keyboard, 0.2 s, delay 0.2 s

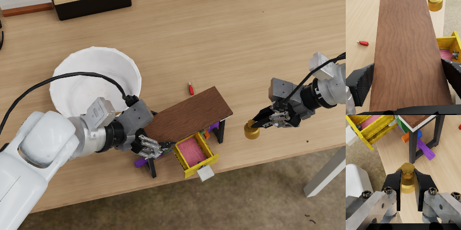R 188 880 424, -63 78 0, 15 12 98, 16. L -17 865 401, 67 64 37, 48 0 -88, 82. Camera 1010, 0 89 45, 100 0 0

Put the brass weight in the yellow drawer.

R> a24 r21 s25 i1 q2 j3 x16 L> x41
